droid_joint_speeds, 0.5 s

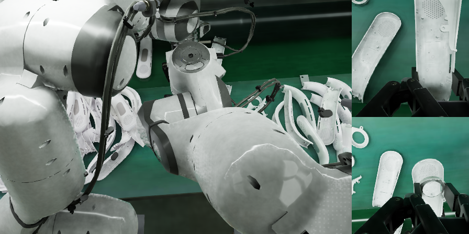R joints -16 -27 60 -161 32 152 16, 343 -1 160, 23 -1 -97, 3 100 0, 40. L joints -6 20 -16 -120 -4 123 -27, 454 10 104, -32 -3 -95, -12 99 1, 48. Camera -96 11 939, 47 3 -88, 2 -100 -2

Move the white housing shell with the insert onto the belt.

[0.00, 0.00, 0.00, 0.00, 0.01, -0.01, 0.00, 1.00, 0.00, 0.00, 0.00, 0.00, 0.00, 0.00, 0.00, 0.91]
